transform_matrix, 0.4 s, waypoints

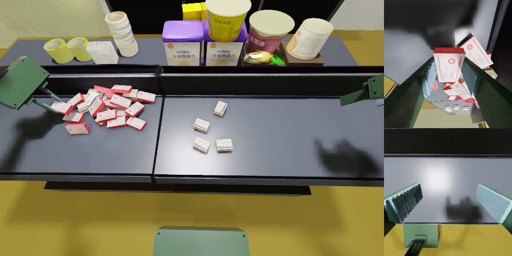R 624 -408 191, 37 0 -93, -1 -100 0, 86. L 695 555 65, -5 -29 -96, 97 -23 1, 38. Base. Head 14 41. Camera 365 32 520, 46 3 -89, 2 -100 -2
right matrix: 0.930 -0.005 0.367 0.624 -0.007 -1.000 0.003 -0.408 0.367 -0.005 -0.930 0.191; gripper: 0.086
left matrix: 0.226 0.973 -0.055 0.695 0.929 -0.232 -0.288 0.555 -0.292 0.014 -0.956 0.065; gripper: 0.038
base: 0.000 0.000 0.000
head: 0.245 0.713

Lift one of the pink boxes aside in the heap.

right matrix: 0.930 -0.010 0.367 0.624 -0.013 -1.000 0.006 -0.408 0.367 -0.011 -0.930 0.191
left matrix: 0.389 0.913 -0.127 0.683 0.864 -0.409 -0.294 0.561 -0.320 0.005 -0.947 0.053; gripper: 0.032
base: 0.000 0.000 0.001
head: 0.238 0.696
